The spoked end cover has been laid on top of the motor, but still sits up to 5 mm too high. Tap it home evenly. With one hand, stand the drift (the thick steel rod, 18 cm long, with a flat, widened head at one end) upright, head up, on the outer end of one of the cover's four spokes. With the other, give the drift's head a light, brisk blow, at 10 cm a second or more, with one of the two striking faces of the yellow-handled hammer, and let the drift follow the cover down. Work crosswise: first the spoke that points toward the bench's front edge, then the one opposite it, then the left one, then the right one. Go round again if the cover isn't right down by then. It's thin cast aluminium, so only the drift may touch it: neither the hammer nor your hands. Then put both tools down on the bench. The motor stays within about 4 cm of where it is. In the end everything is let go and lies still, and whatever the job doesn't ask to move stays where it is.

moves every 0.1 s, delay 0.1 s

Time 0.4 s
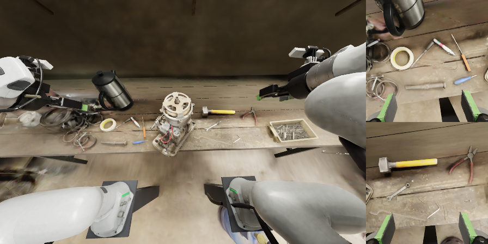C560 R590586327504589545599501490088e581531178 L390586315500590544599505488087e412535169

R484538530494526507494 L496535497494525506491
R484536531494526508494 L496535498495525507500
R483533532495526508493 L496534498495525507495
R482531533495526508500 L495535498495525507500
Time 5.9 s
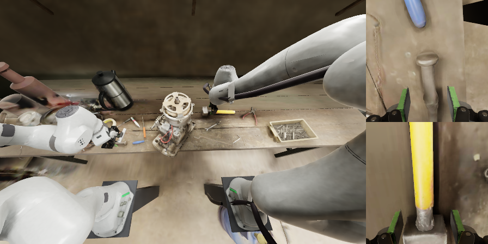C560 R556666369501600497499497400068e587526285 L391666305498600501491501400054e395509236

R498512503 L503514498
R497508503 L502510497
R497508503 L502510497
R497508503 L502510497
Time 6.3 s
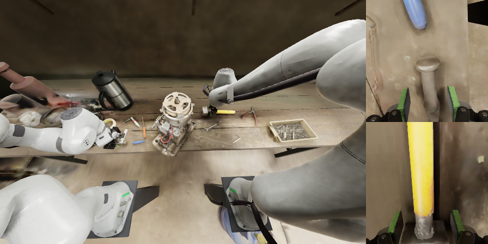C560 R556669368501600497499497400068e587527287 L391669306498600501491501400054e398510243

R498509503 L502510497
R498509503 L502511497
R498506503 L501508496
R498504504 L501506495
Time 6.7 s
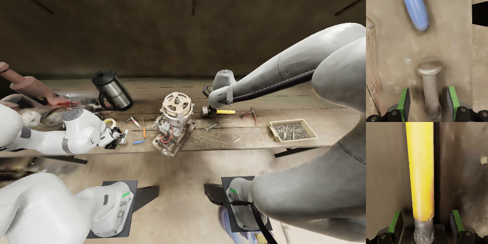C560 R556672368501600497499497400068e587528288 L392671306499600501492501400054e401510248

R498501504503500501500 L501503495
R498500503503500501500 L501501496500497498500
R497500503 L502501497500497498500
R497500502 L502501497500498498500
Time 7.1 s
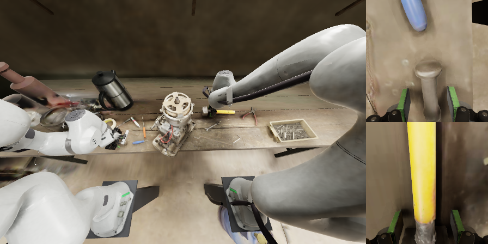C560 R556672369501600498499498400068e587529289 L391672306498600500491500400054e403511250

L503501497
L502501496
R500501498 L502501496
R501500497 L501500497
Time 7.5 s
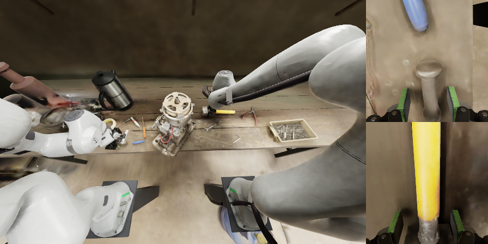C560 R555672370500600500499500400068e587529289 L392672306500600500493500400054e403511250

R501500496
R501499497
R501499498
R501498499
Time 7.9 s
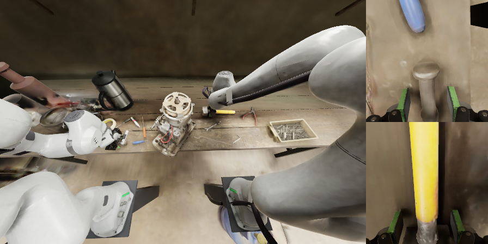C560 R555673369500600500499500400068e587529289 L392673305500600500493500400054e403511250

R501498499
R501498499
R501498499
R501498499
R501498499
R501498499
R501498499
R501498499
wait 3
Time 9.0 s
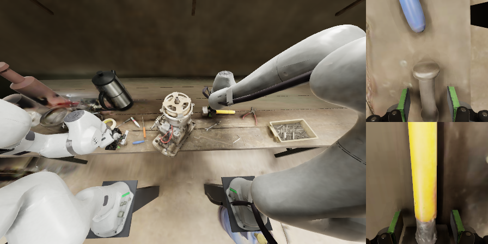C560 R555672369500600500499500400068e587528288 L392673305500600500493500400054e403511250

hold
hold
hold
hold
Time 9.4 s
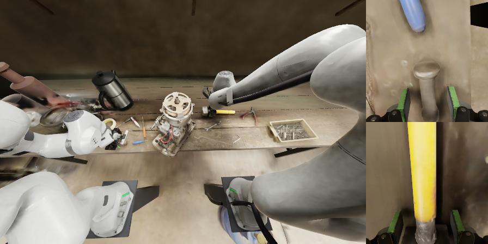C560 R555672369500600500499500400068e587528288 L392672305500600501492501400054e403510249

hold
hold
R500500501500500501460 L500501500500499500460
R500500501500500501460 L500501500500500500460
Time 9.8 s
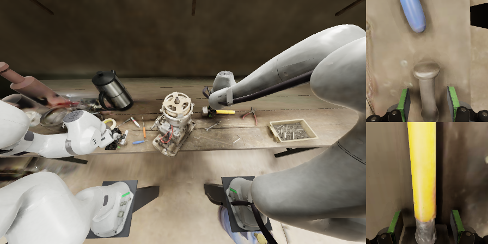C560 R555672369500600500499500400068e587528288 L392672305500600501493501400053e403510249

R500500501500500501460 L500501500500500500460
R499500501500500500460 L500501500500500500465
R498500500499500500464 L500501500500500500481
R498501500499500500473 L500501500500500500481
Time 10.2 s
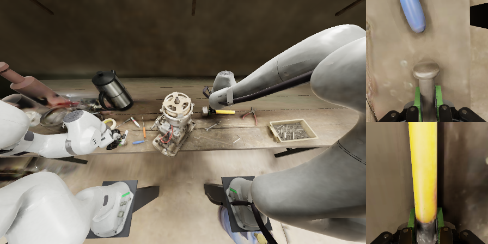C560 R556672369500600500499500400028e587528288 L392672305500600501493501400019e403510249

R498500500499500500473 L500501500500500500481
R498500500499500500473
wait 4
R498486500 L501488500
R498472500 L501476500
R497448500 L506455501e452497419
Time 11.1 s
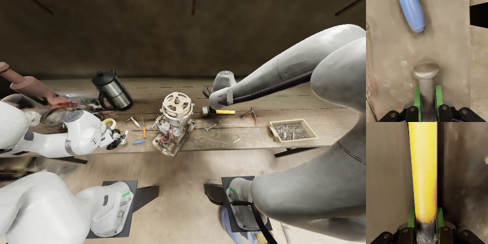C560 R556672369500600499499499400028e587528287 L392672305499600500492500400019e401510246

R497425502 L510436504
R500429506503499500490 L509442509502498498490
R502426505507496502490 L515441511503499496490
R502429503509494505490 L519445508502500494490
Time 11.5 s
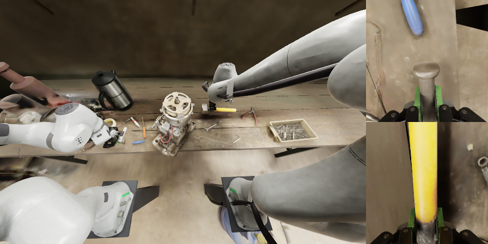C560 R553660368499600497498497400028e586523281 L395660304500600499493499400019e391510227

R501433500513490509490 L524451505499501489490
R502435497516487512490 L527452506497501484490
R502428497519485513490 L536449507496502479490
R502421497521485513490 L544445509496504477490
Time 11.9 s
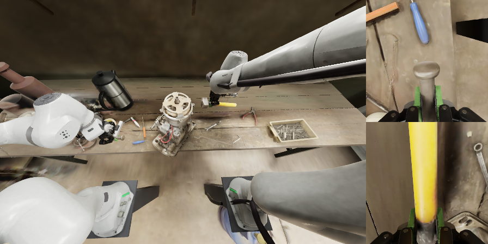C560 R549644368486599503507504400028e584516269 L400647305510599499495500400019e382515209

R501413497523485512490 L550441510496505476490
R500407497523486512490 L553438510496505476490e460523490
R503428497518490507490 L540453508497505482490e470517496
R503427497517491508490 L540452507497504481490
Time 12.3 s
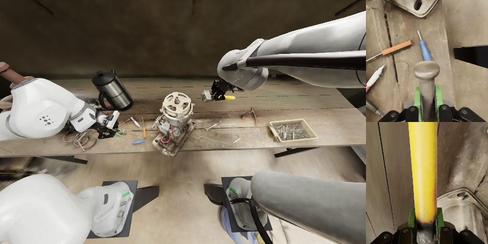C560 R546625366467593515519523404028e578510252 L412633307530595496493498400019e373521203

R501424499518490510490 L543450506496504480490
R497416500519488514490 L549442507496504478490
R495407501521487515490 L552437508496505476490
R498424502517491511490 L539450507497505482490
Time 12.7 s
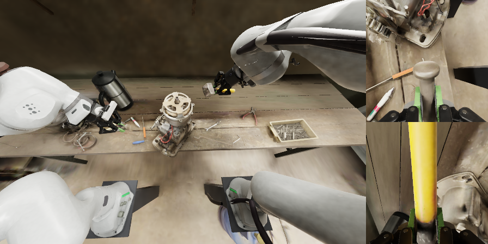C560 R544608364454586522526537411028e574509239 L423622309547588494491497400019e366525202

R496421502517491512490 L540449507497505481490
R493417503518490514490 L542446506497504480490
R490408504520488517490 L549439507496504477490
R495423506517491513490 L539450505497504482490
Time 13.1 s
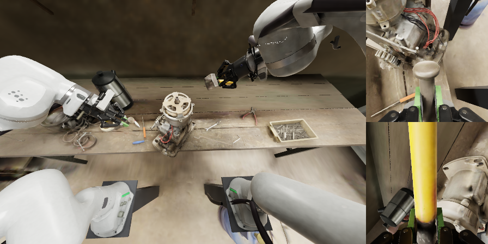C560 R541591362441577526531551419028e573509230 L434610311561579491489497401019e361528205

R496419506517491514490 L540448505497505482490
R494415505518490515490 L543444505496504480490
R496429506515493513490 L535452504497504483490
R496422506516492514490 L539448505497504482490
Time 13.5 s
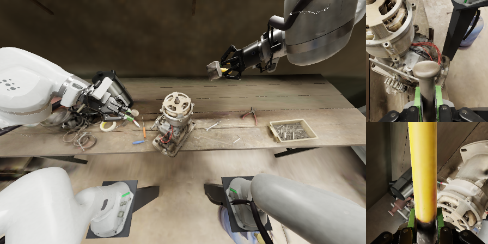C560 R538575361429565526532564430028e574509226 L444599312572568489487497401019e356530209

R495416505517491516490 L542443505496504480490
R497428505515493513490 L535451504497503483490
R498421504516492514490 L539447506497504481490
R501438506513496511490 L529459505498503486490
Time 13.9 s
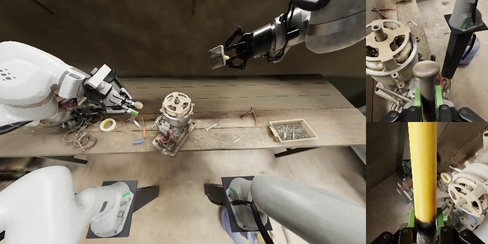C560 R535560360419553525530574440028e576509225 L453588313581557485485497401019e352532214

R502451506510498508490 L521467505499502489490
R505464507507501506490 L514476505500501493490
R505471507505502504490 L510480505500500494490
R505473507505502504490 L510482505500500494490
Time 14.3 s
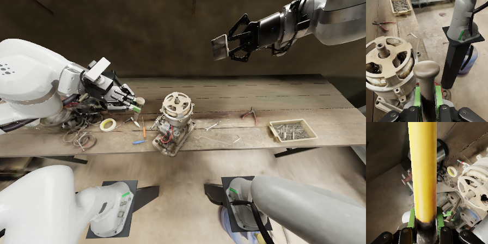C560 R534552359415548524529579446028e577509225 L457583313584552483483496402019e350533217

R506473507505502504490 L510482505500500495490
R506476506504502504490 L509485504500501496490
R505483504503501503490 L507490503
R502491502 L504495502
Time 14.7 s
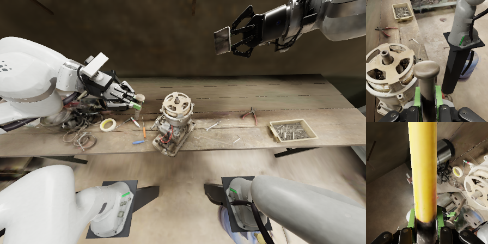C560 R536547361414544526526581448028e577509225 L459580314586548483483497402019e350533218

hold
R498503500 L499502500
R498504500 L498503500
R499504500 L499503500
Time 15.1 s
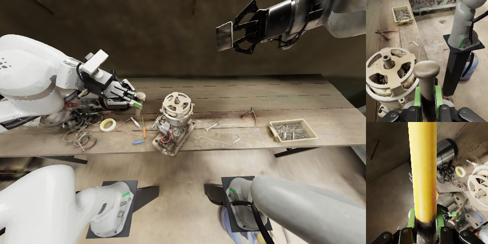C560 R536545361414543527525582449028e578509224 L460578315586547483482497402019e350533219

R500504501 L499502499
R500504501 L499502499
R500504501 L499502499
R491496496502498502490 L507495500500500498490
R483489491505496505490 L514489500499500495490
R469477482508492509490 L526478501498501490490
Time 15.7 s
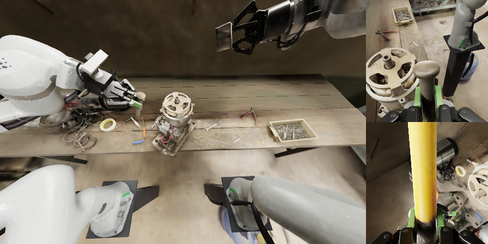C560 R535545361413542526524583450028e578509224 L460578315587546483482497402019e350533220

R459469474511489511490 L536470503498501487490
R454464468513488513490 L541465504498501485490
R453462465514488514490 L543462505498502483490
R454462463514488514490 L542460504497502482490
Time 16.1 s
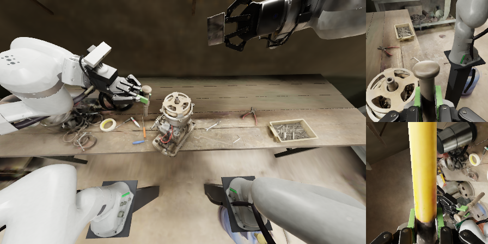C560 R523536355406528520519591462028e578509223 L470570315592535481481497402019e349534225

R455463463513488514490 L540458504497502481490
R460469466513488514490 L537462503497502481490
R464475470513488514490 L534467503497501480490
R466488471510491511490 L533477502497501483490
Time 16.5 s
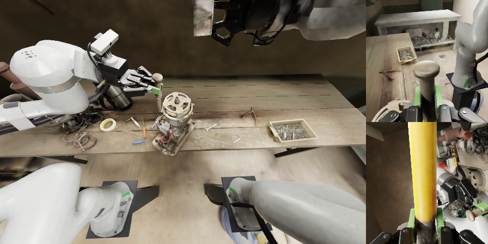C560 R508525345401510509508597477028e579509220 L482561317596519479479498402019e347536237

R469498473507493508490 L532484502498501487490
R474504477504496505490 L527489501499501490490
R479510479502498503490 L522495501500501494490
R485513482 L516499502500500496490
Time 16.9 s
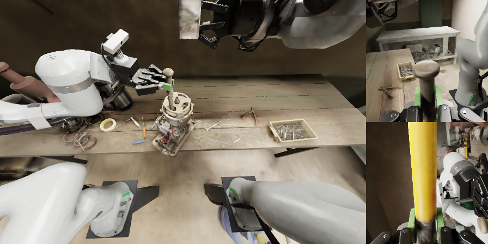C560 R499523339400501501501599486028e580509219 L492558318597507478478499403019e346539247

R489514485 L512501502500500497490
R491513487 L510502502500500497490
R492511489 L508501502
R493509491 L508500501
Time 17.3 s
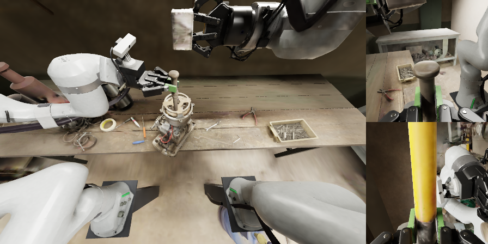C560 R495527335400499500499599486028e580510218 L495560318597506477477498403019e347540252

R494508491 L508499501
R494508492 L508499501
R494508492 L508499501
R495507493 L507499501
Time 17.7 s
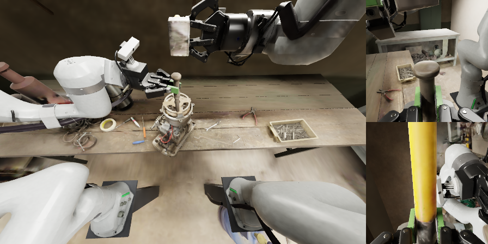C560 R494530333400499500499599486028e580510217 L497562318597506477477498403019e347540254

R496504494 L505497501
R498502495 L504495501
R499500496 L503494501
R499500496 L502494501
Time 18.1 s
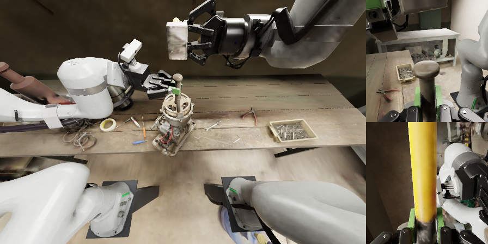C560 R493531332400499500499599486028e580510216 L498563318597506477477498403019e348541255

R499500497 L502494501
R499500496 L502494501
R499500496 L502495500
R500500498 L501496499
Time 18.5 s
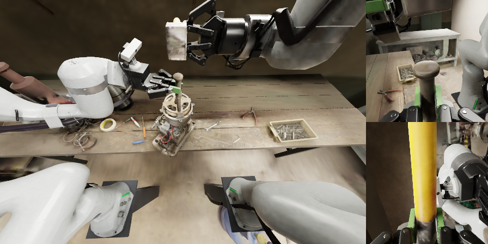C560 R493531332400500501500599487028e580510215 L498562319597505477477499403019e348541256

L500497499
hold
R500499502
R500499502
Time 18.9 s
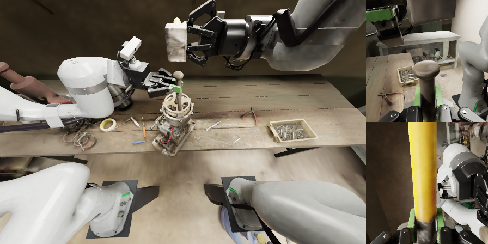C560 R493531331400500502500599487028e580511213 L499561319597504477477499403019e347542256

R500499502 L499502499
R500499502 L499502499
R500499502 L499502499
R500499502 L499505499
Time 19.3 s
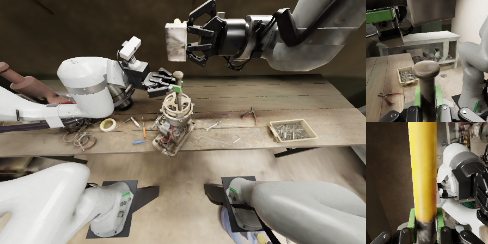C560 R493531331400500502500599486028e580511213 L499561319597504477477500403019e347542256

R500499502 L499507499
R500499502 L500509499
R500499502 L500510499
R500499502 L500510498
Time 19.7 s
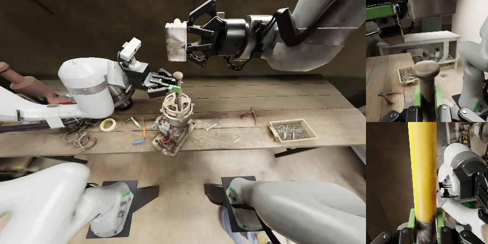C560 R493531331400500502500599486028e580511213 L498562319597504478478499403019e347542256

L501510498
L501510498
L501510498
L501510498
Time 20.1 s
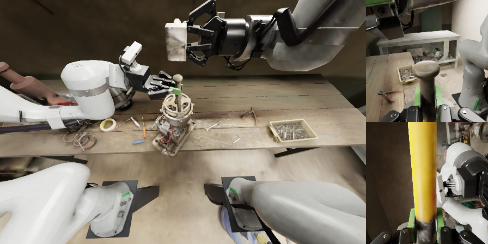C560 R493531331400500502500599486028e580511213 L498564319597504478478499403019e347543257

L501511498
L501513498
L501514498
L501515498
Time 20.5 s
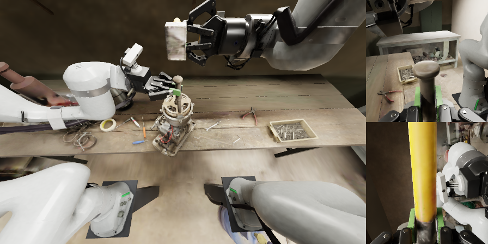C560 R493531331400500502500599486028e580511214 L498565319597503477477499403019e347543257

L501517498
L501518498
L500500500500500500490
hold
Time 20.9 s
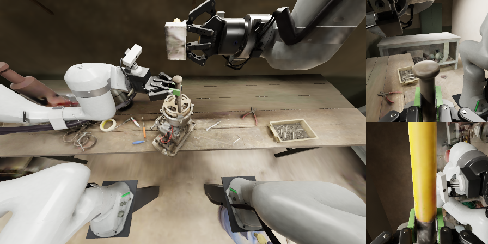C560 R492531332400500502500599486028e579510215 L498565320597502477477499403019e346544258

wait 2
R499515500504500500490 L500501500
R498530501508500499490 L500503500
R497545502512500499490 L500504500
R497542501511500499490 L500504500
R496546499511500500490 L500504500
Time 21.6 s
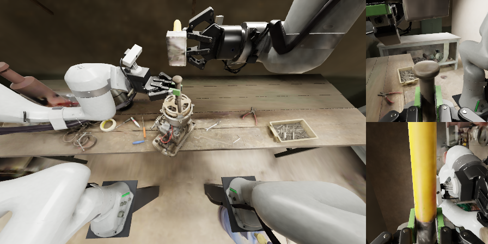C560 R493537333400501502500600492028e579510216 L498565320597502477477499403019e346544258

R496546497513500500490 L500504500
R496549495515500500490 L500504500
R496538494511500501490 L500504500
R496513493504499500490 L500504500
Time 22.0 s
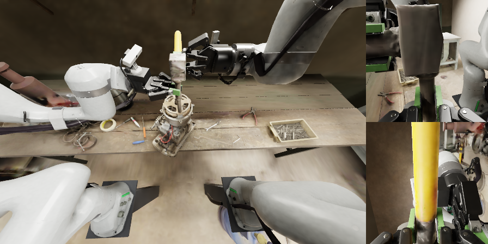C560 R493547334400499502499600502028e579509221 L498565320597502478478499403019e346544258

R497497492497499498490 L500504500
R497483492493499498490 L500504499
R497468492489499498490 L500504499
R497455491487499498490 L500504499
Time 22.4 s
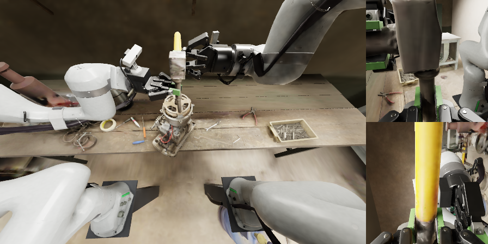C560 R492545335400498502498600499028e579509221 L498565320597502478478499403019e346544258

R498450490487500498490 L500504499
R501457488491500497490 L502491499501500502490
R504467487496500496490 L504477498501500503490
R503467497499500496490 L502461507501500503490
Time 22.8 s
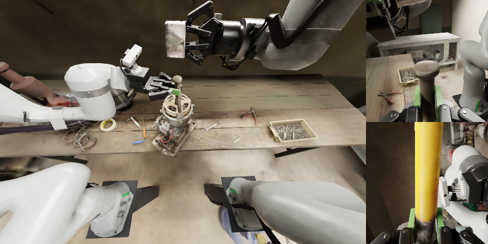C560 R492530334400497501497599487028e579510218 L498565320597502478478500403019e346544258

R500463508500500496490 L499447515500500503490
R495470524500500497490 L494453531499500503490
R492479537500500497490 L491464542499500504490
R490493540499500497490 L492477540498501504490
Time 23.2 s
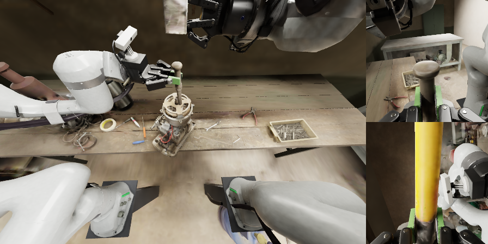C560 R492518336400497502497599487028e580510218 L497554324598501479479502402019e347543258

R488504548499500497490 L493486542498502504490
R486508552499500497490 L495490543498503504490
R485508547500499497490 L496491539498503504490
R484514545500499497490 L495496539498503503490
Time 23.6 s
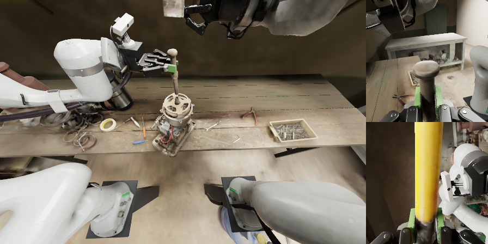C560 R491516348400497503497599485028e579508229 L494553337598502480480502402019e350542262

R484518540501499497490 L495500535498503503490
R485521534502499496490 L495502530498503503490
R487524522503499496490 L497505519498503503490
R489524511503499497490 L498505509499503503490
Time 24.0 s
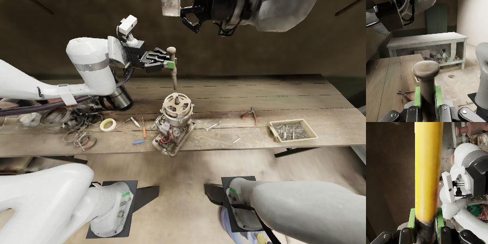C560 R489520360400498502497599483028e579508241 L492557347598502480480501402019e353543268

R491523504503500497490 L499503502500503502490
R492521499503500497490 L498501499500503502490
R493519497504500497490 L498498498501503501490
R493518495504500497490 L497497497
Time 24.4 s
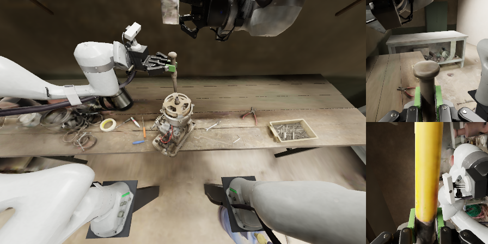C560 R488525363400498502497598483028e579509246 L493562349598503480480499402019e354544271

R493519494503500497490 L497497497
R494520494503500497490 L497497496
R494520494503500497490 L497497495
R494518494503500497490 L498494495
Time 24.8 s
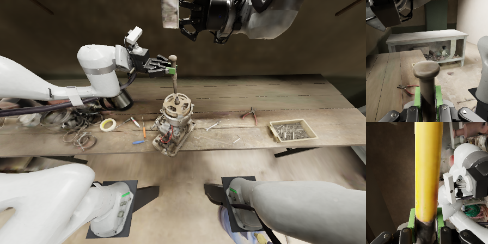C560 R488527363400498502498599483028e579509246 L493566350598504480480499402019e354544271

R494515494503500497490 L498491495
R494513494503500498490 L498491495
R494511493503500498490 L498491495
R495509494502500498490 L498491495
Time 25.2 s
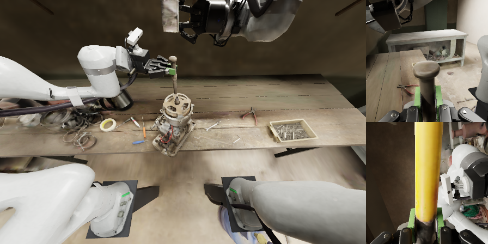C560 R487530363400498502498599484028e579509247 L493566350598504480480500402019e354544271

R497506495 L498491496
R499502496 L497491498
R501499497 L497491501
R502498498 L497493502
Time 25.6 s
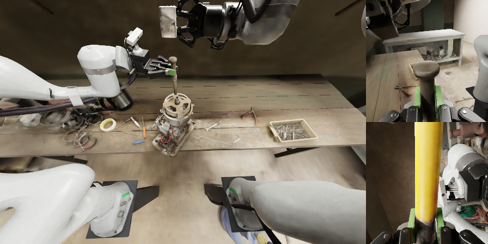C560 R486532362400500501499599486028e578509247 L493565348597504477477501403019e354544271

R502498498 L498495502
R502498498 L498498501
R502499498
R502500499
